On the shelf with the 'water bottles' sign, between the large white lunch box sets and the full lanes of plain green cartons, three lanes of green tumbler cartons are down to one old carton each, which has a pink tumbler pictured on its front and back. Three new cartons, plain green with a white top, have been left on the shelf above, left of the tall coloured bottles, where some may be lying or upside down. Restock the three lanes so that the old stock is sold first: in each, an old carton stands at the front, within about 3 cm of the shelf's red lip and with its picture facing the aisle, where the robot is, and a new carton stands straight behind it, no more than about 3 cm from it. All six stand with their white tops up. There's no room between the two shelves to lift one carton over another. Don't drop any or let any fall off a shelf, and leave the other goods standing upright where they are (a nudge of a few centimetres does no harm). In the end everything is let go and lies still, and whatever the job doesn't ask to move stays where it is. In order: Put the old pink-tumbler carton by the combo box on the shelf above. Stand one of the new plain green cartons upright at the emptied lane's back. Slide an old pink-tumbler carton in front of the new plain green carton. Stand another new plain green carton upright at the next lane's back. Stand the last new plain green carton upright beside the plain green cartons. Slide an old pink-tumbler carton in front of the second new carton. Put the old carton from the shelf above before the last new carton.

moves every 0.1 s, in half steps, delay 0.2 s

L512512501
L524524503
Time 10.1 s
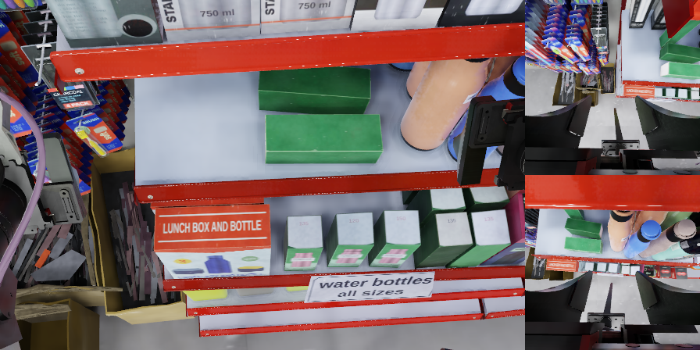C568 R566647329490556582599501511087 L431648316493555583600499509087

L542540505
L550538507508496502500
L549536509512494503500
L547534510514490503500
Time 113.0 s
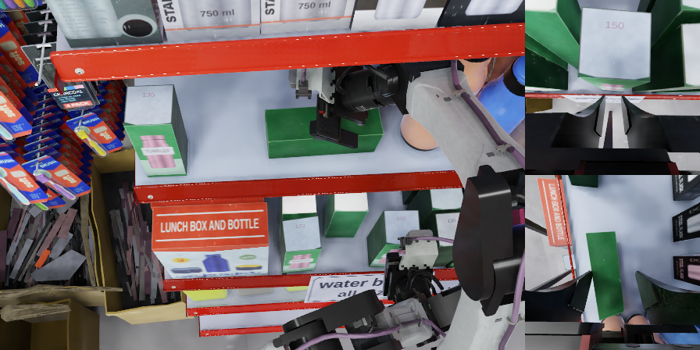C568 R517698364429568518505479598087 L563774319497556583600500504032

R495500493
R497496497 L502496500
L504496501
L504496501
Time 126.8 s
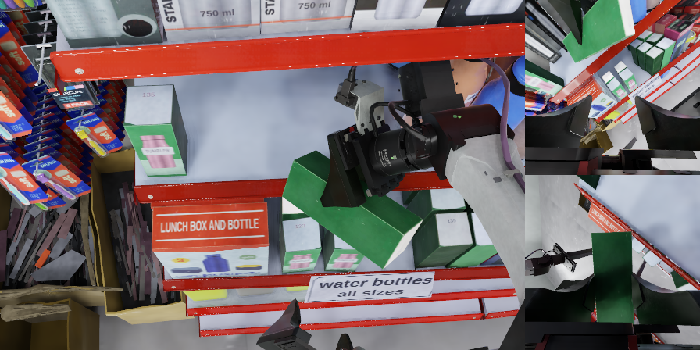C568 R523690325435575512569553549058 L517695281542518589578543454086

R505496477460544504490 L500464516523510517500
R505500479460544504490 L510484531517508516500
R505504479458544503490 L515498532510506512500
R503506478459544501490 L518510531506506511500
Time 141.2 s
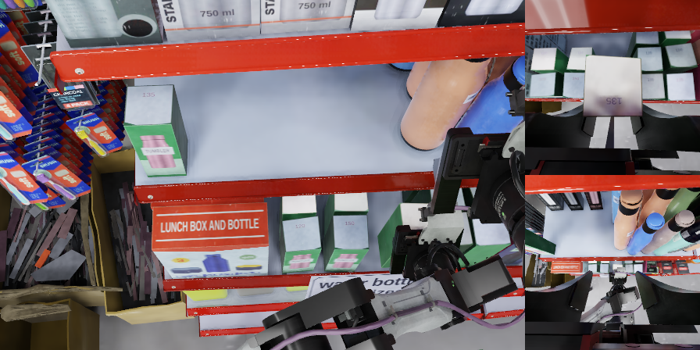C568 R558645320496550586600501504087 L564743324496553584600502504057

hold
L502516502
L503532505500500498490
L505550515501500496490
L509562524504502493490
L511562533504502493490
L512556538504502493490
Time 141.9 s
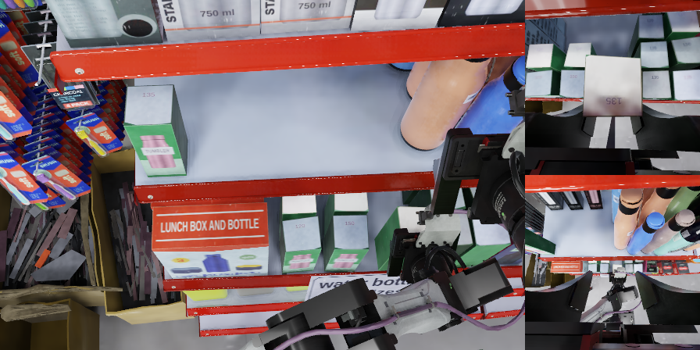C568 R558645320496550586600501504087 L564751324495554584600503504057

L513550542504500493490
L509544541502500490490
L507528534502500492490
L505526526501502494490
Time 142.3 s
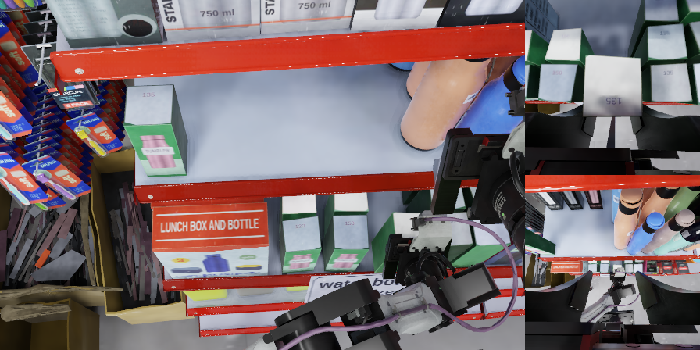C568 R558645320496550586600501504087 L565761326496553585600502504057

L509524523499502494490
L510522521499502494490
L506522518
L502520517
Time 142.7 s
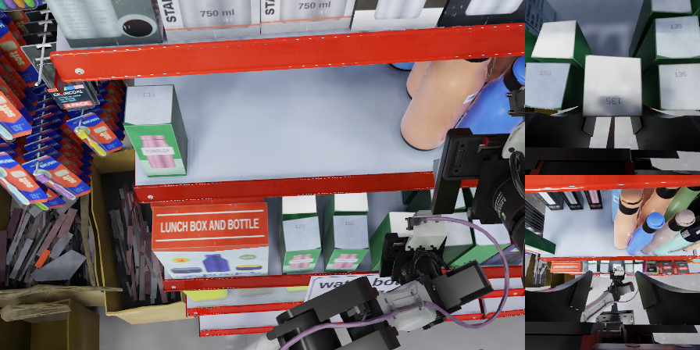C568 R558645320496550586600501504087 L565766327495552585600502504058

L500518516
L502514517
L502514517499502496490
L500516516498502498490
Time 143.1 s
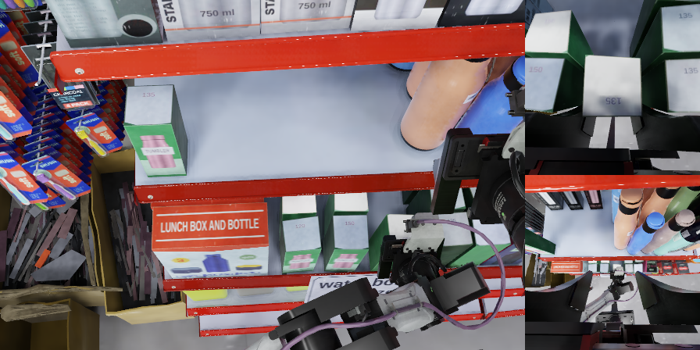C568 R558645320496550586600501504087 L564769327495553585600502504058

L500516516
L500510516
L501508515
L499508514
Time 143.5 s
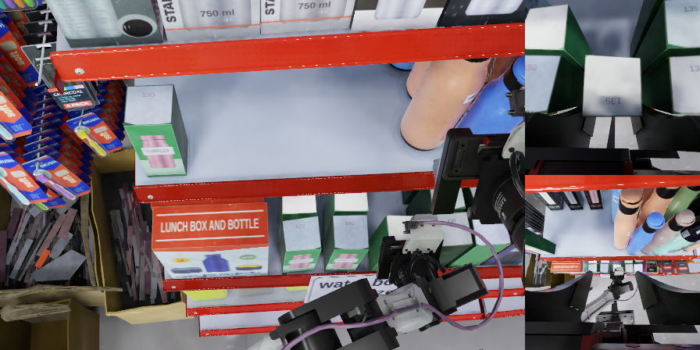C568 R558645320496550586600501504087 L564770327495552585600503504058

L499508514
L499508514
L499508512
L498508508
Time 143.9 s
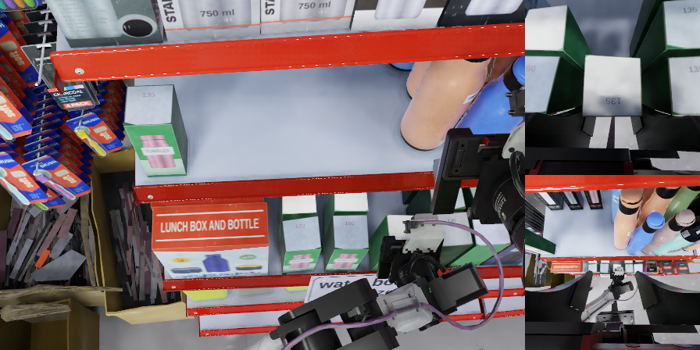C568 R558645320496550586600501504087 L564770328496552585600502504058

L499506504
L498506498
L499506496
L499506496
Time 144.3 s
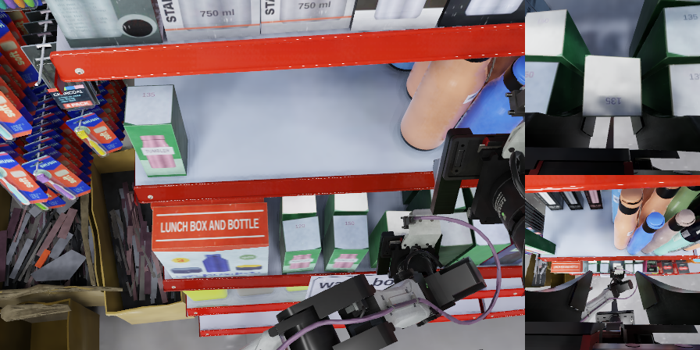C568 R558645320496550586600501504087 L564770330496552585600501504058

L499506496
L499506496
L499506496
L499506496
L499506496
L499506496
L499506496498500502525
L499506496498500502525
L498506498498500502522
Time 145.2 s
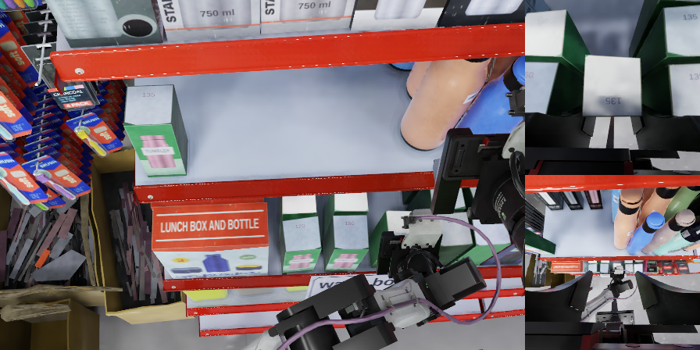C568 R558645320496550586600501504087 L564770330496552585600501504060

hold
L498496500
L496496501
L496496501
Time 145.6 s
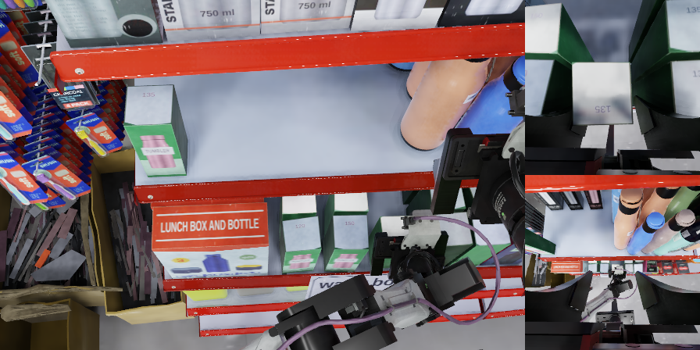C568 R558645320496550586600501504087 L565771329497553584600501503082

L497496493
L499496485
L499496475
L501496469
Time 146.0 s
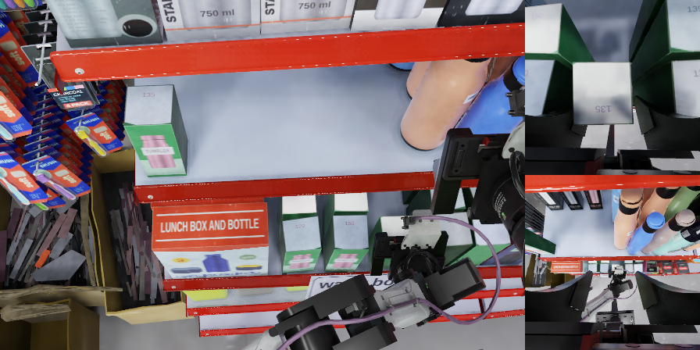C568 R558645320496550586600501504087 L564771329496554584600502503082

L500498465
L501498459
L500502455
L496504454
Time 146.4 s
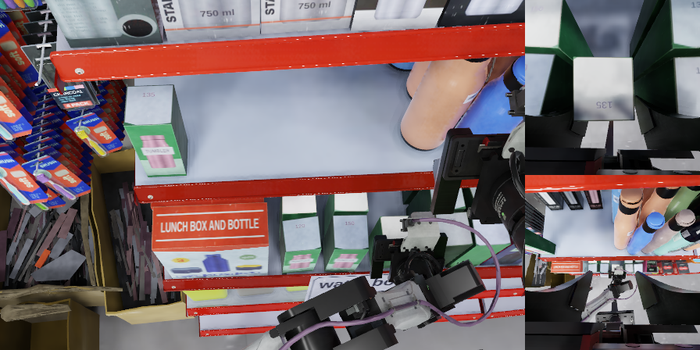C568 R558645320496550586600501504087 L565772327497554584600500504082

L496514464502502502500
L496526472502506502500
L495542476500508502500
L497558477498510502500
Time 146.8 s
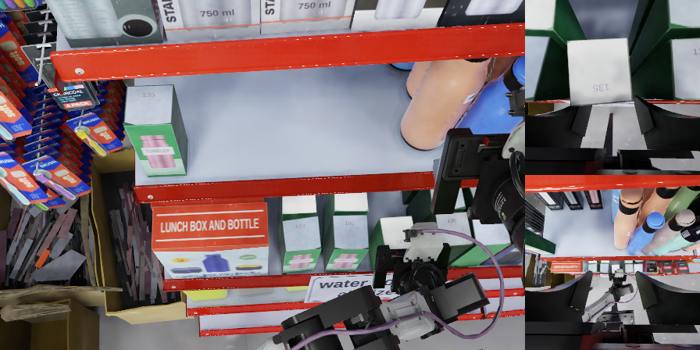C568 R558645320496551586600501504087 L566773323497555584600500503082

L495568474497512503500
L499564475497514503500
L508546481498512500500
L515528487500510498500
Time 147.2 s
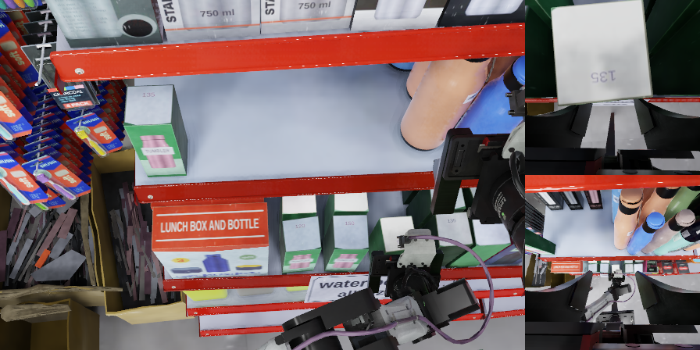C568 R558645320496551586600501504087 L563782321498556583600502501082

L521518490503508497500
L522514493505506495500
L518512492505506497500
L515508495511506498500
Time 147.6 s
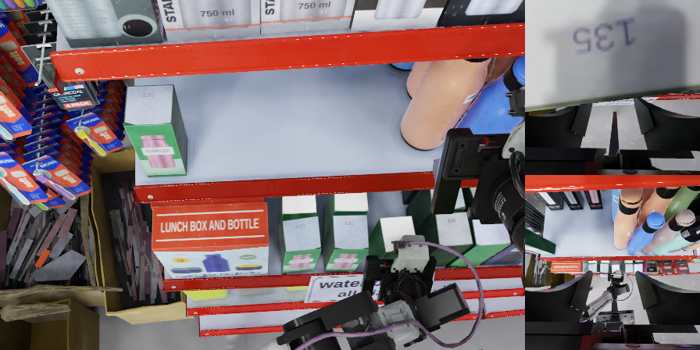C568 R558645320496551586600501504087 L563787321499556583600502500082

L515502499515506497500
L516498501519504498500
L514494503519504498500
L512494501519504498500
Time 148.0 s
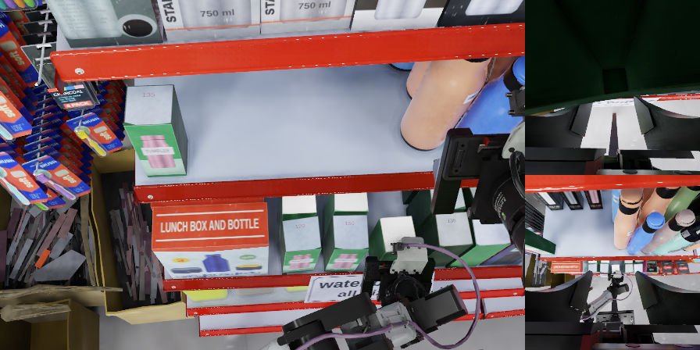C568 R558645320496551586600501504087 L563789321500554584600502498082

L510492500519502498500
L509492498516502500500
L507494495512502501500
L510490494510502500500
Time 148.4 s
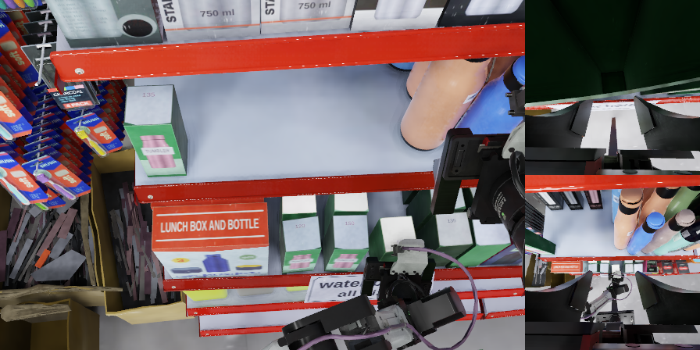C568 R558645320496551586600501504087 L563790323501550587600501498082

L511490494508502500500
L510490494508502500500
L510492494506502499500
L505494495
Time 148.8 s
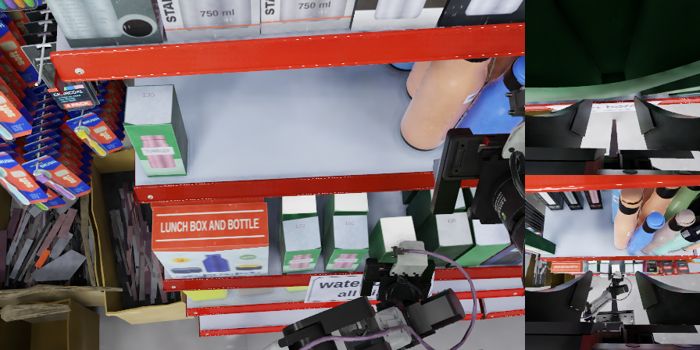C568 R558645320496551586600501504087 L564789322501548588600502498082

hold
L496500501
L496502501
L496504501
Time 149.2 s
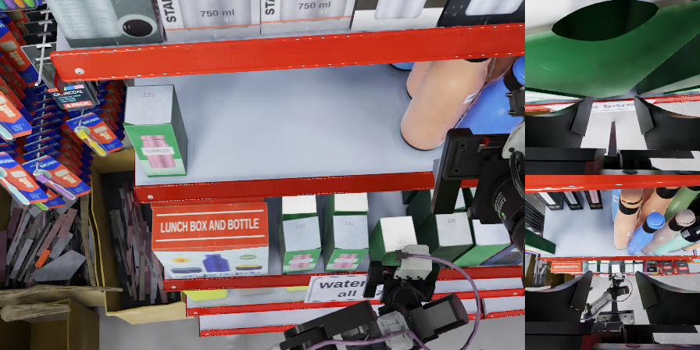C568 R558645320496551586600501504087 L565788322502546589600501497082

L496504501
L494504501
L496504501
L496504499
L496504501
L496504501
L496504499500500502460
L496504499500500502460
L496504499500500500465
L498502500500500500488
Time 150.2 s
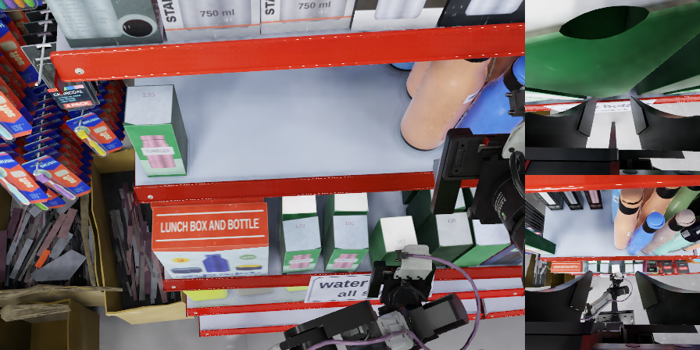C568 R558645320496551586600501504087 L565788322502546589600502497043

L500500498498500500493
hold
hold
hold
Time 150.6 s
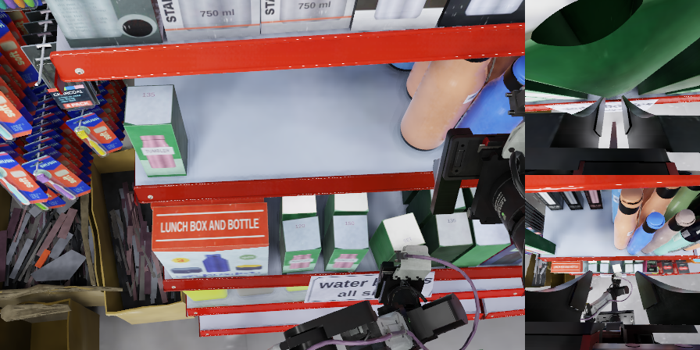C568 R558645320496551586600501504087 L564789322502546589600502497032

L502500519498502498500
L504500538
L505500552
L506498567499504496500
L509494572
L507492569500502498500
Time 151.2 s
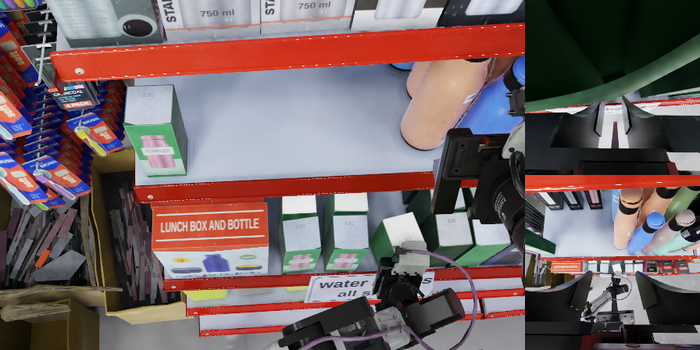C568 R558645320496551586600501504087 L563790326502547588600503496032

L511492554
L507494544
L502496535500504502500
L501498533
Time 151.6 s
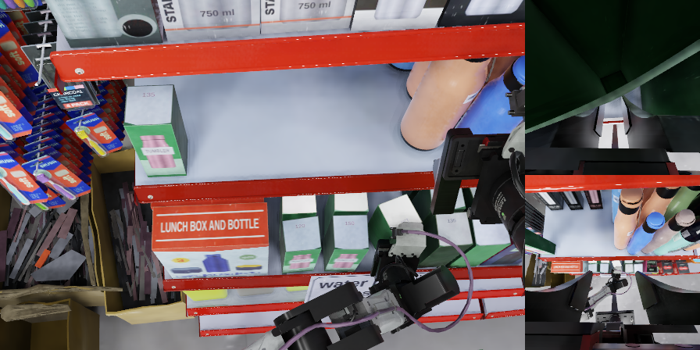C568 R558645320496551586600501504087 L564790334502547588600502496032

L500496535
L500498537
L500498535
L505494534501498496500
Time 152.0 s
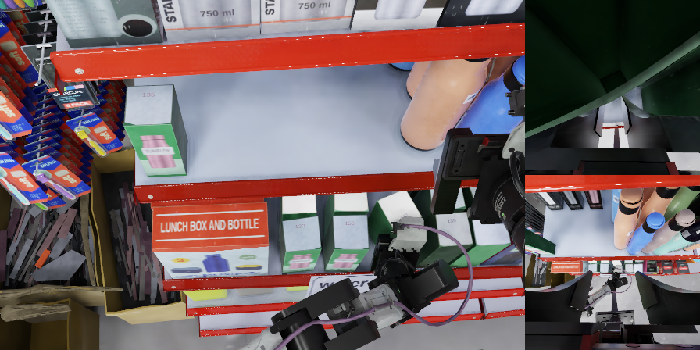C568 R558645320496551586600501504087 L563790336503547588600504495032

L507490532501496494500
L507490526
L504492519
L502492517
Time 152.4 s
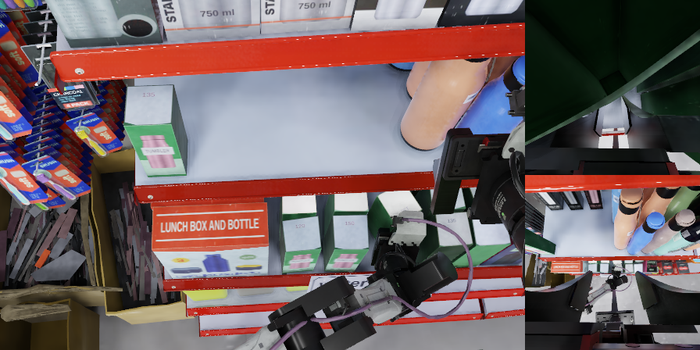C568 R558645320496551586600501504087 L564790339503546589600503495032

L502492517
L502492517
L503492515
L501492515
